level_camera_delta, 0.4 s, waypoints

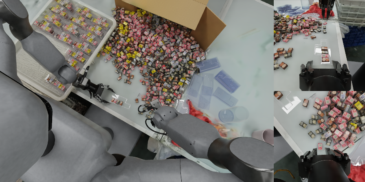R 116 969 60, 0 100 1, 89 -1 46, 26. L -151 998 201, 71 64 -29, -38 1 -92, 66. Camera 1007, 0 97 24, 100 0 0

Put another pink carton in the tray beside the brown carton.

R498513503499500500501 L500500500500500500495
